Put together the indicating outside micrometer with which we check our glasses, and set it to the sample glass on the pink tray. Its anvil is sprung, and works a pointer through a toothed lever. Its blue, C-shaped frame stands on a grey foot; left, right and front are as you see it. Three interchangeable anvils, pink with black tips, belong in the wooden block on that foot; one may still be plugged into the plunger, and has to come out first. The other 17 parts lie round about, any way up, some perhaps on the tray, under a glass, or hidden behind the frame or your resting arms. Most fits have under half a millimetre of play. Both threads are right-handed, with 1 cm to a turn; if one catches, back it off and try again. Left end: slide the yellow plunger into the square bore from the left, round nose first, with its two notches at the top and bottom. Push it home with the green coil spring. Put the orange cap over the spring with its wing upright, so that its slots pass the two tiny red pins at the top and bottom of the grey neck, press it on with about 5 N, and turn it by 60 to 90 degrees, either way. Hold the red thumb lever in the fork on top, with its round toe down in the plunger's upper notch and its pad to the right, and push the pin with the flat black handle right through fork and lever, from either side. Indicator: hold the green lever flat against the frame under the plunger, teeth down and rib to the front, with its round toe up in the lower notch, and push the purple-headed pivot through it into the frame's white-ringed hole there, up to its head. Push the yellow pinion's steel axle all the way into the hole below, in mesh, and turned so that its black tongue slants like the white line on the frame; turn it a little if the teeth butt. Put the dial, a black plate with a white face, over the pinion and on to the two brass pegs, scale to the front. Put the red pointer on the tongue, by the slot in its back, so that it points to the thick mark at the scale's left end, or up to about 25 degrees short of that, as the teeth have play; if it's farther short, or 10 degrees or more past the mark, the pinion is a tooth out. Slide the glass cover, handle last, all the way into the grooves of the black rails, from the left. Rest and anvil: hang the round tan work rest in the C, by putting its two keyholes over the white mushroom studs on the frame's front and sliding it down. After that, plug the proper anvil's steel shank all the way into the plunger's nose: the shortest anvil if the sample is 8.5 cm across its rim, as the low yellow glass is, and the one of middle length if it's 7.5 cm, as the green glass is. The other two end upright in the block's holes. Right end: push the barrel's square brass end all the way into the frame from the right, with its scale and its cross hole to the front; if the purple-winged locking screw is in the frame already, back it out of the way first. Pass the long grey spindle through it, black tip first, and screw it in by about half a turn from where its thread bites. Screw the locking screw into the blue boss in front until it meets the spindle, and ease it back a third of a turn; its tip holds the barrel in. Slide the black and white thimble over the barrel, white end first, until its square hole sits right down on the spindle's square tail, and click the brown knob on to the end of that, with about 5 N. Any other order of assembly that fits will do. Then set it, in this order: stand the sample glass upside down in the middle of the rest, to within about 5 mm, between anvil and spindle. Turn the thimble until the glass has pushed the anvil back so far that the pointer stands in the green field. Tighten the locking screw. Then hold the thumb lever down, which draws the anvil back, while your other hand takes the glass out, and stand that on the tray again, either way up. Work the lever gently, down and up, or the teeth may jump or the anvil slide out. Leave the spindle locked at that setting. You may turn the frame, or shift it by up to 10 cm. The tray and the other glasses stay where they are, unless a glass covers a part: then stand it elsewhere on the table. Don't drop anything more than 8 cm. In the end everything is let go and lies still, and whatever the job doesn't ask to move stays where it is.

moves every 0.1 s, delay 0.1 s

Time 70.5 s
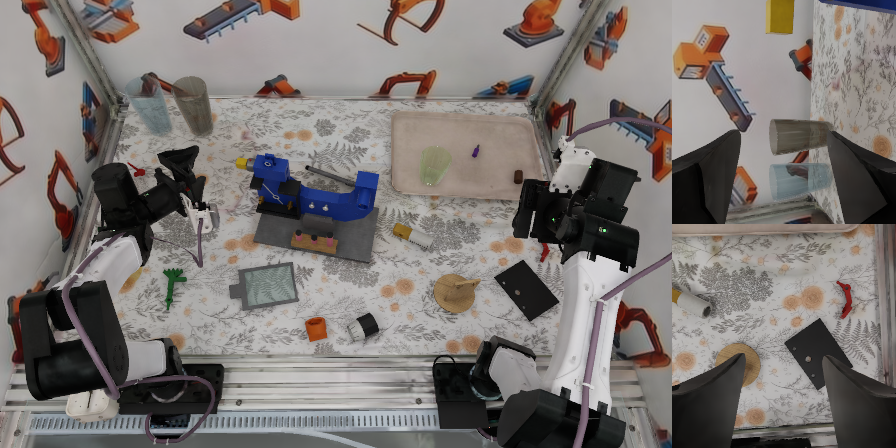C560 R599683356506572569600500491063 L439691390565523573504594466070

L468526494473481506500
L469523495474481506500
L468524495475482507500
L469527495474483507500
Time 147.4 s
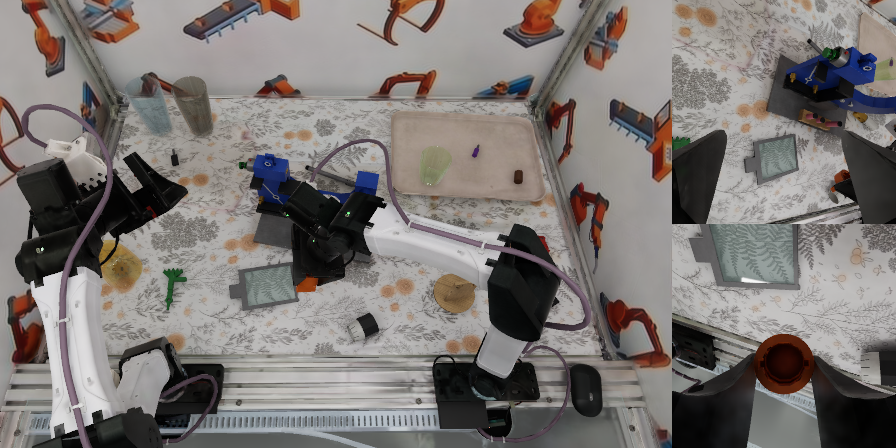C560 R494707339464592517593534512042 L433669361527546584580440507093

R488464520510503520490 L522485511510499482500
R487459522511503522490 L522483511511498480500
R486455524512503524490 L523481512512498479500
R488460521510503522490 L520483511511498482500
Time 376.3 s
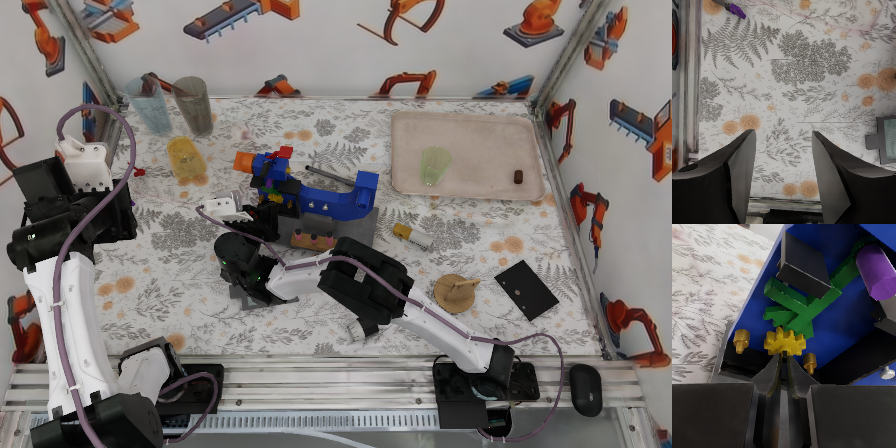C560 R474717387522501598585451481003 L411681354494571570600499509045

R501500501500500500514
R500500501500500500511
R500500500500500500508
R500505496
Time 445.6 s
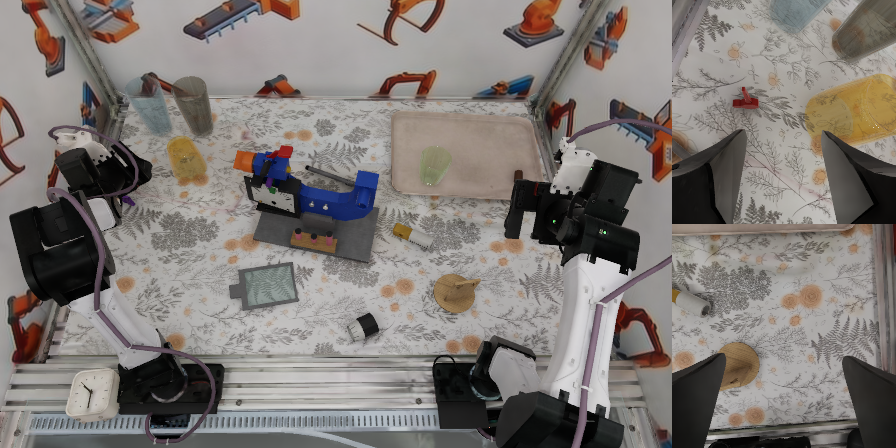C560 R599683356507572569600500490095 L393718410496540591588459523060

L480506503505496509500
L480505502505496509500
L479506502504496509500
L479507501504496509500
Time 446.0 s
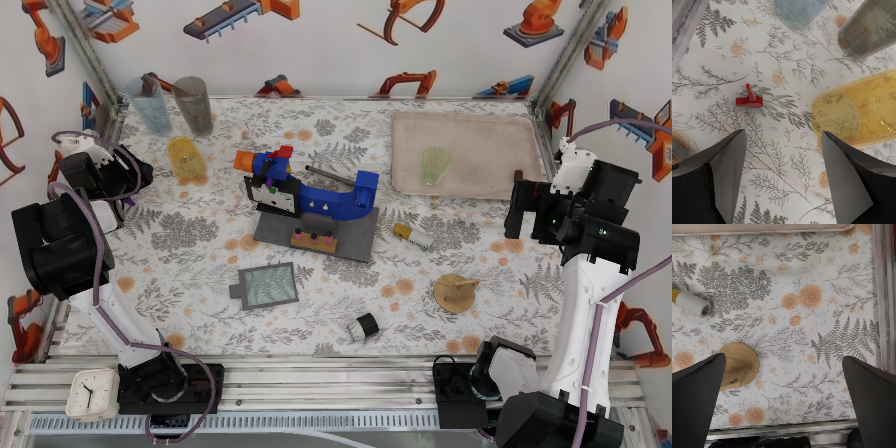C560 R599683356507572569600500490095 L393721410495540592588459522060

L480506501504496509500
L481503501504497509500
L481500501504497509500
L481498502504497509500
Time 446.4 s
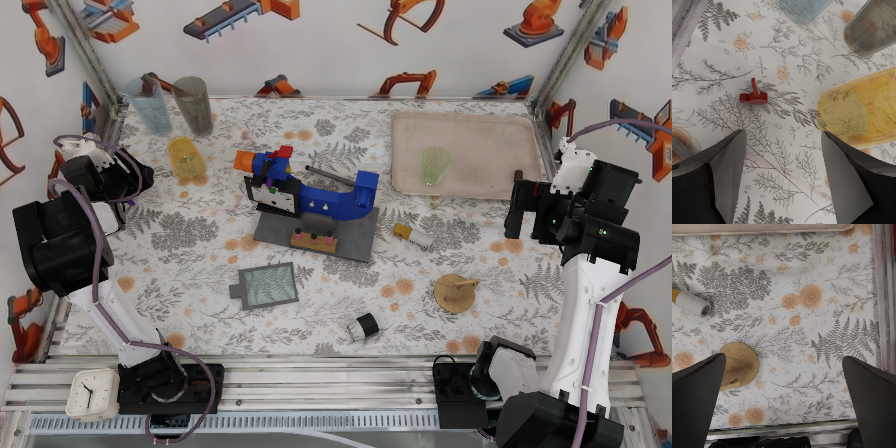C560 R599683356507572569600500490095 L392723410495540591588459523060

L481498502504497509500
L482498502504497509500
L484498502504497508500
L489496502504497506500
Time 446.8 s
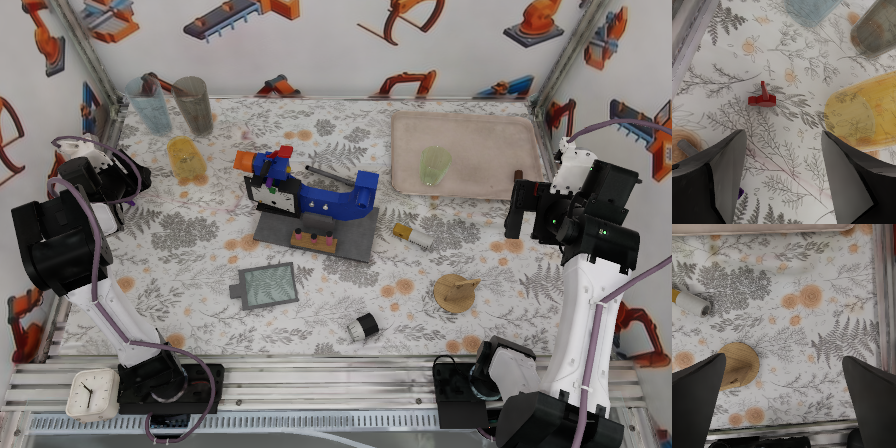C560 R599683356507572569600500490095 L390723410493540592589462523060

L493496503503498504500
L496495503502499502500
L498497502
hold
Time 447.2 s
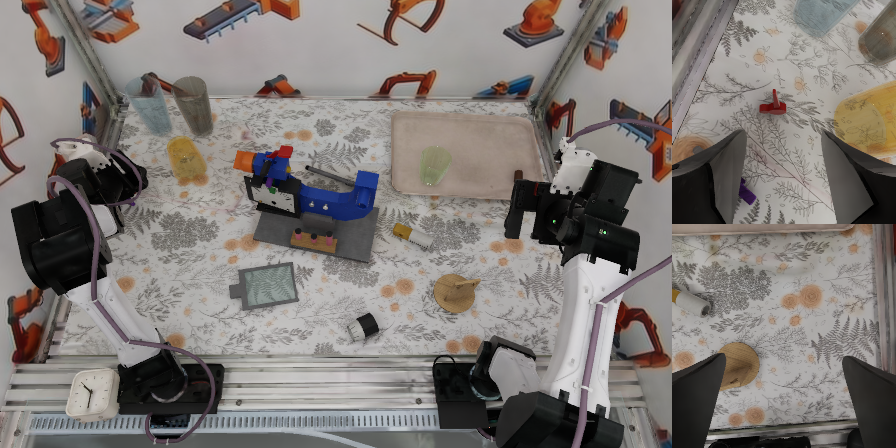C560 R599683356507572569600500490095 L388723410490537592591465524060

hold
hold
L499500504501500500460
L498501508502500500460
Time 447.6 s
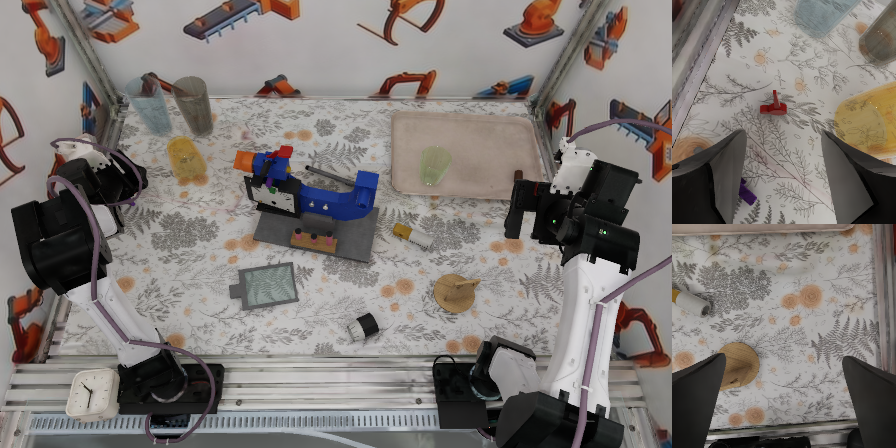C560 R599683356507572569600500490095 L388723410489537592591466524053

L497505512502500500476
L496505516
L496498516503500500500
L498496515503501500500
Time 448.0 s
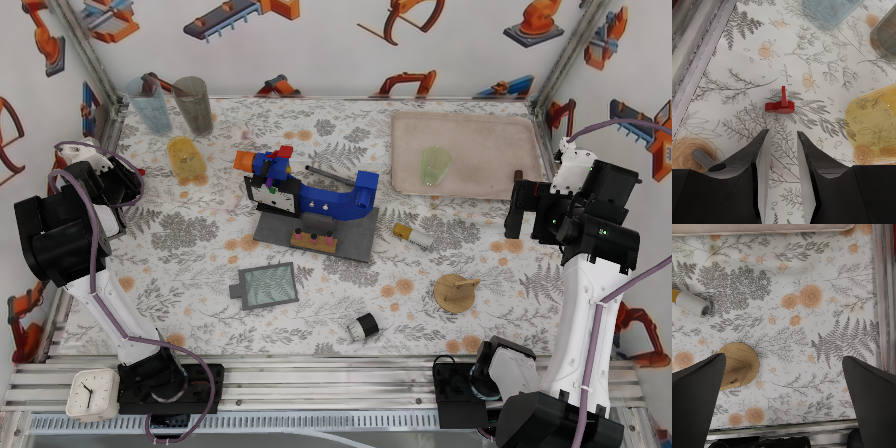C560 R599683356507572569600500490095 L387728412489538592590465525021

L499496514503501500500
L500497513
L501499512
L501498512
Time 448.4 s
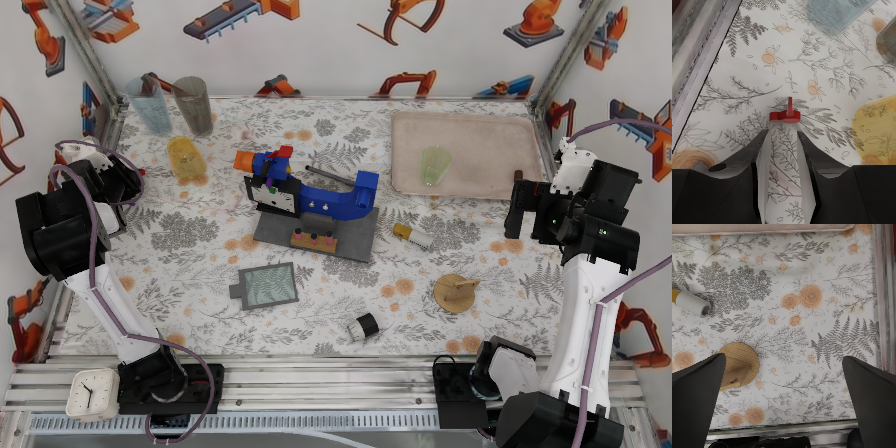C560 R599683356507572569600500490095 L386729414489538592591466525021

L500497513
L500497514
L501497514502501499500
L502496512
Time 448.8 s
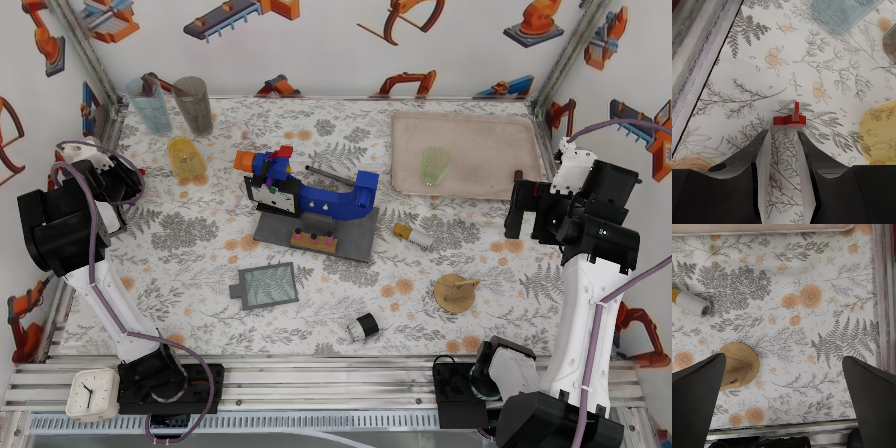C560 R599683356507572569600500490095 L385731415489538592591466525021

L504494509
L505494508
L505494507
L505494507
L505494507
L505495507
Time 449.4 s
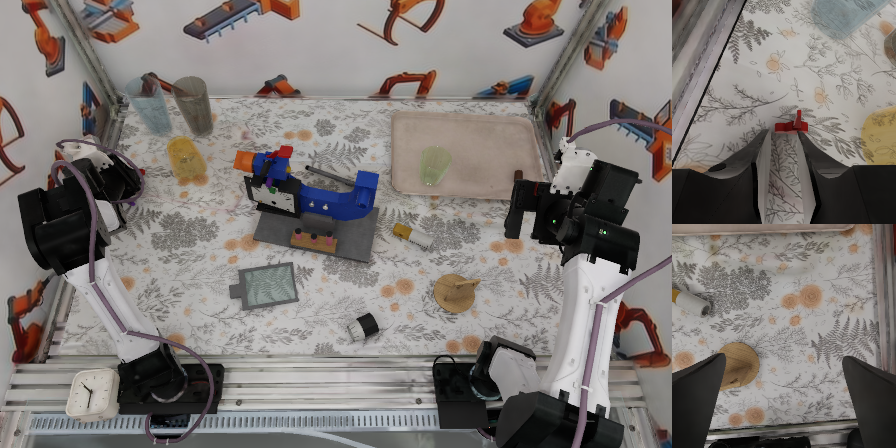C560 R599683356507572569600500490095 L384731417489537592591466524021

L504497504
L502499502
hold
hold
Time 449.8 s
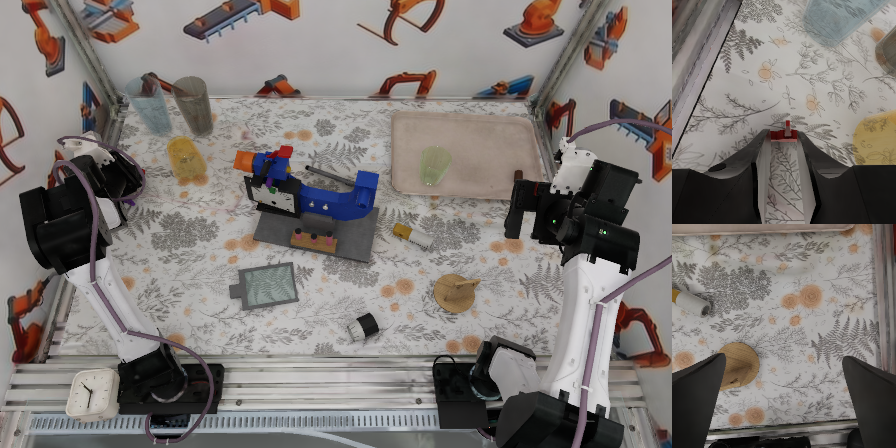C560 R599683356507572569600500490095 L385729418490536593591465523021

L501502499
L501502499
L501502499
L501502499
L501502499
L501502499
L501502499
L501502499499500500479
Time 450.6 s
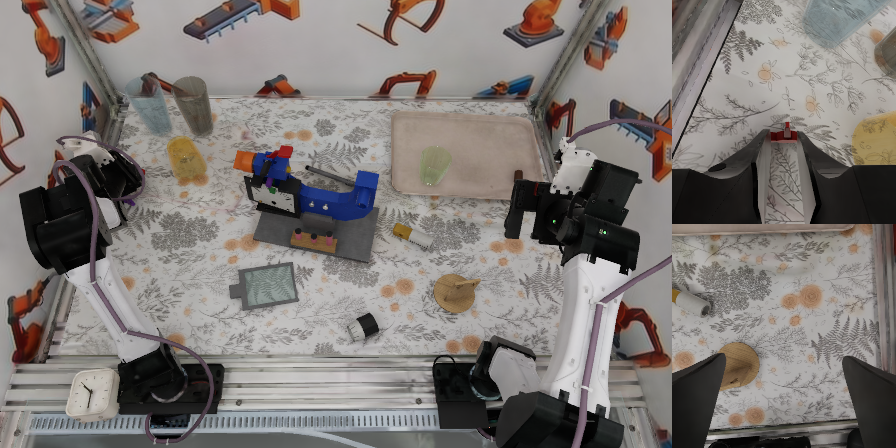C560 R599683356507572569600500490095 L385729418490536593591465523021

L501502499499500500479
L501502499499500500491
L500502499
hold
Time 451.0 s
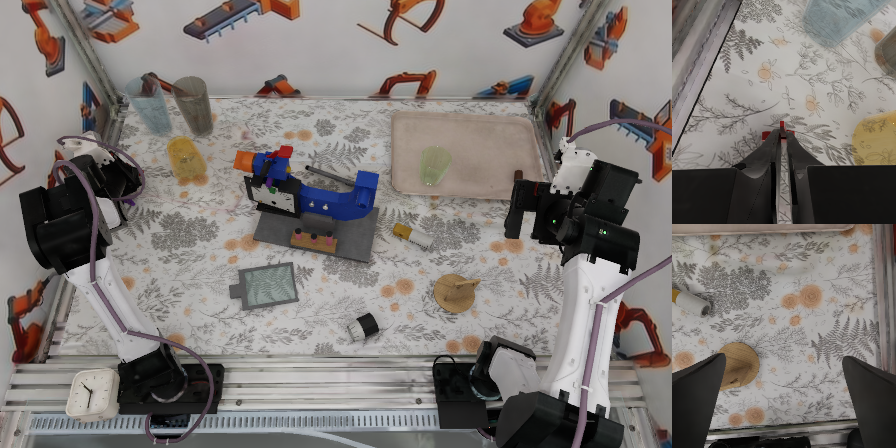C560 R599683356507572569600500490095 L385729418490536593591465523004

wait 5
R500494507501502494460
R501488513501504488460
R490481521503501486460
R485473526506500486460
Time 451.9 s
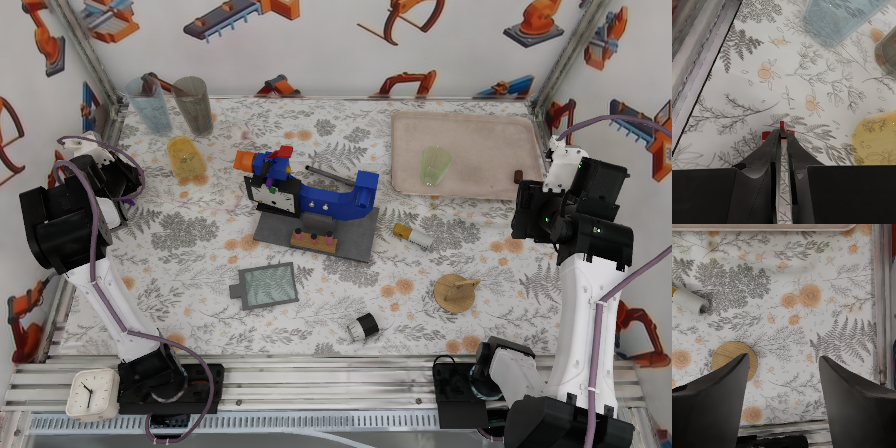C560 R597683357509573568600494493053 L385729418490536593591465523004

R481468528509499487460
R489473522509501490469
R486474519510502492486
R481474518511501493500
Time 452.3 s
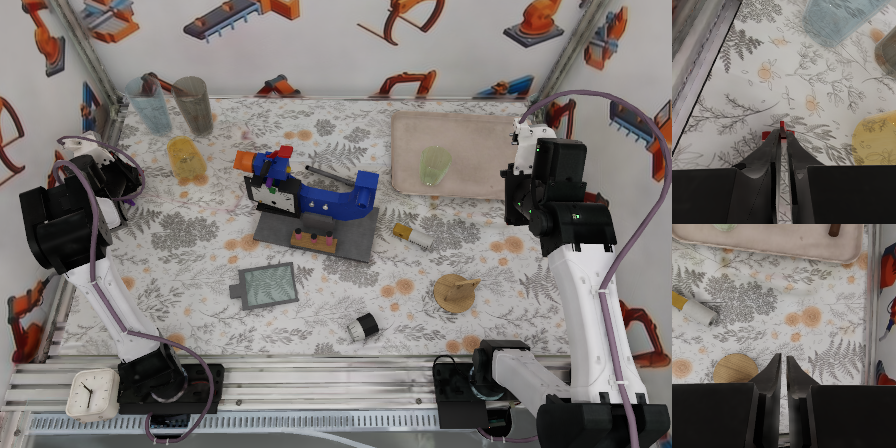C560 R589677363512569571599483499001 L385729418490536593591465523004

R471470520513499494500
R478472518512500495500
R479473517513501496500
R475473516515501496500
